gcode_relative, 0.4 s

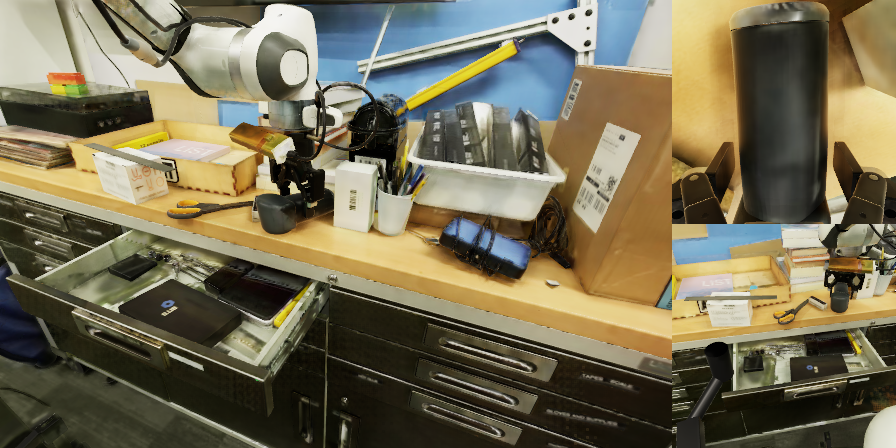R 664 8 31, 1 0 -100, -23 -97 0, 74. Camera 182 -379 329, 75 46 -47, 53 -85 3

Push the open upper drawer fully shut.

G91 G1 X-5.9 Y-1.0 Z51.5 A0.1 B-0.2 C-0.1 S80.3
